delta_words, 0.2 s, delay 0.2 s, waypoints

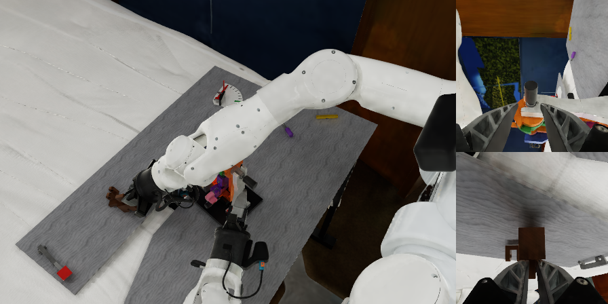R -254 808 511, -71 70 9, -12 0 -99, 10. L 32 736 464, 25 -6 97, 5 100 5, 28. Camera 1038, 0 78 63, 100 0 0

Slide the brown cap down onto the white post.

R up 60 away 10 tipnear 1 tipright 1 close 10 L left 30 up 10 near 40 cw 1 open 1
